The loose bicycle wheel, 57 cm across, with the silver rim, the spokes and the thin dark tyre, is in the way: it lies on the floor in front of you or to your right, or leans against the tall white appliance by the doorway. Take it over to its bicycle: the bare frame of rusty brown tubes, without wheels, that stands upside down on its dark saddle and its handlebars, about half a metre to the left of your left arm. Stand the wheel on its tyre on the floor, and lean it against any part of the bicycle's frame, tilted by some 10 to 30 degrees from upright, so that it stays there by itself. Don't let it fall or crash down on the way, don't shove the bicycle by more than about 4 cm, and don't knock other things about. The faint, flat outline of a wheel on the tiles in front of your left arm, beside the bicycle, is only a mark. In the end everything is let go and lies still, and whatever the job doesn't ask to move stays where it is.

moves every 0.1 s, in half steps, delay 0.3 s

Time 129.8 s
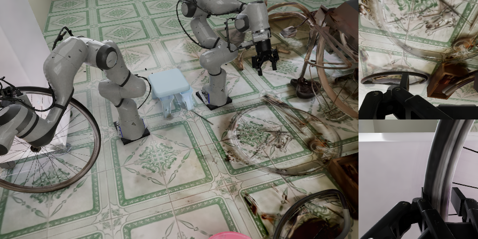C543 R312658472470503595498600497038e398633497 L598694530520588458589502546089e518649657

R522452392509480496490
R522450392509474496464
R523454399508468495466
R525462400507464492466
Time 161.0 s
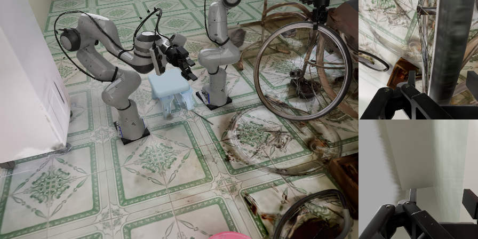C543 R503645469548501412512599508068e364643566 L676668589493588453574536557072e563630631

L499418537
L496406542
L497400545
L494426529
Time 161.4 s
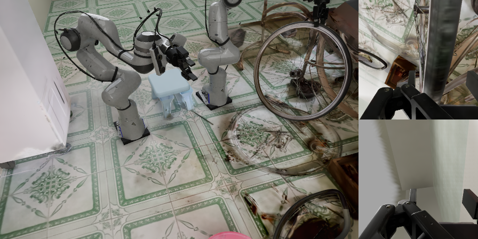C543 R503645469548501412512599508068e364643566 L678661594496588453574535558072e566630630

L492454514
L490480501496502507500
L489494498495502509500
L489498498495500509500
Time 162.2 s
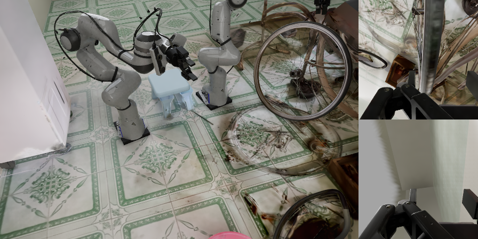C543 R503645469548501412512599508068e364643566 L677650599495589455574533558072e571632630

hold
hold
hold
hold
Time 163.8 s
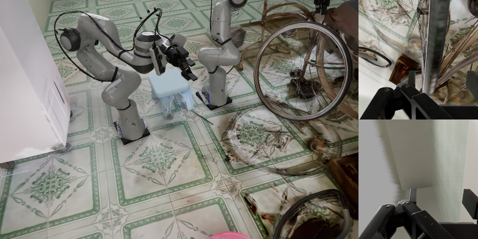C543 R503645469548501412512599508068e364643566 L677650598494588453574536557072e572633632

hold
hold
hold
hold
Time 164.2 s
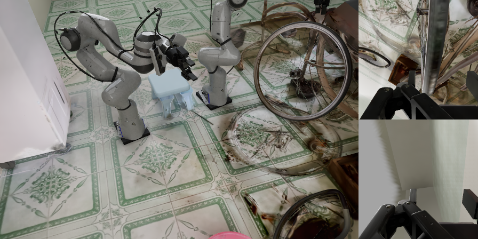C543 R503645469548501412512599508068e364643566 L677649598494588453573536558072e572632631

done
